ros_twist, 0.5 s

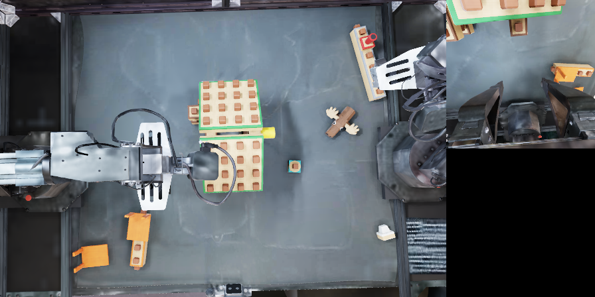R 189 -324 205, 22 -1 -97, 21 -98 6, 57. L 2 150 193, -2 0 -100, -100 0 2, 56. Camera -8 15 856, 7 1 -100, -3 -100 -1

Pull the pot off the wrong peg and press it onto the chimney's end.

right_twist: {linear: {x: 0.098, y: -0.057, z: -0.130}, angular: {x: 0.10, y: -0.01, z: 0.02}}
right_gripper: {position: 0.058}
left_twist: {linear: {x: 0.000, y: 0.001, z: 0.004}, angular: {x: 0.00, y: 0.00, z: 0.00}}
left_gripper: {position: 0.057}
